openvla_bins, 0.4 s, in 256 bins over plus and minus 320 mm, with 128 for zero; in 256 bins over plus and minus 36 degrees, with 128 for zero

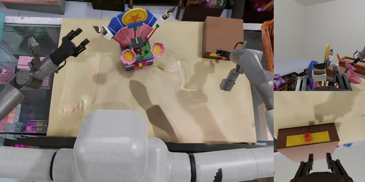R 374 -167 1026, -2 -28 96, -99 -13 -6, 30. L -197 -196 850, 78 -61 -11, 52 74 -42, 52. Camera 1040, -1 -31 -95

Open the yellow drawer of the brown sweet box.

136 135 128 116 143 124 106 128 128 128 128 128 128 185
